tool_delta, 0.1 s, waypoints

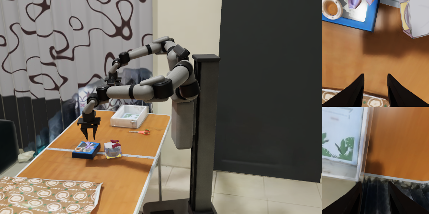R -300 669 2103, 0 100 -1, -100 0 0, 34. L -334 700 1493, 2 100 0, 100 -2 7, 30. Base. Camera 838, 0 34 94, 100 0 0

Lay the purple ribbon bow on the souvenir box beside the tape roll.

done
